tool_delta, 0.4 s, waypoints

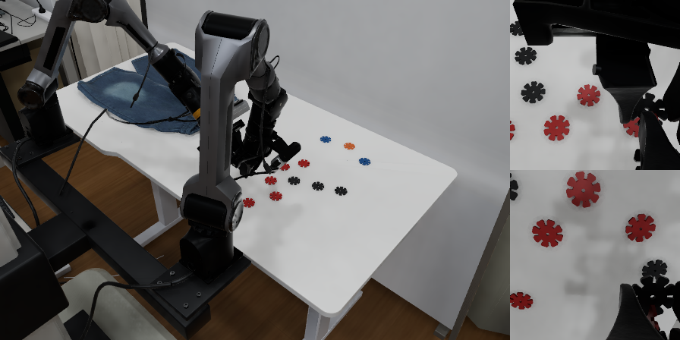R -12 692 805, -19 98 11, -61 -3 -79, 31. L -38 679 820, 58 65 -49, -62 -4 -78, 19. Camera 794, 0 66 76, 100 0 0

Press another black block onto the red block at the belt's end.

R500500500500500500469 L499496501502499501501
